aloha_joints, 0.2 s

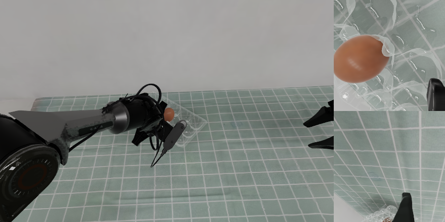R joints -25 104 -64 40 66 47, 337 -331 107, 22 55 -81, -98 15 -17, 61. L joints -31 112 -71 34 34 67, 410 111 63, 50 4 -87, -71 59 -38, 5. Camera 7 46 581, 67 3 -74, 0 -100 -4
[-0.536, 1.954, -1.239, 0.600, 0.585, 1.177, 0.05, -0.441, 1.819, -1.125, 0.707, 1.145, 0.820, 0.61]

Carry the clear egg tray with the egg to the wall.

[-0.389, 1.945, -1.196, 0.635, 0.567, 1.101, 0.03, -0.441, 1.819, -1.125, 0.707, 1.145, 0.820, 0.61]
